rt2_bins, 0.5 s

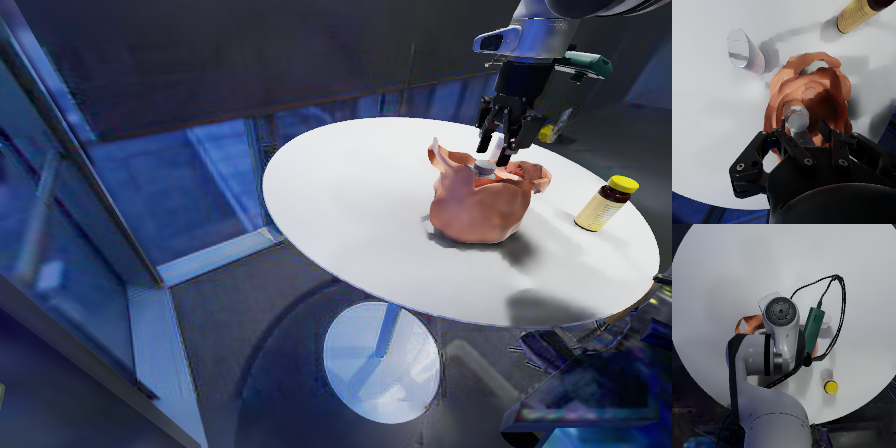R 539 -33 119, -3 0 -100, -92 39 3, 62. Camera 293 508 342, 64 -44 -63, -54 -84 3

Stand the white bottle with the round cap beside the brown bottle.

0 128 128 119 128 128 128 77
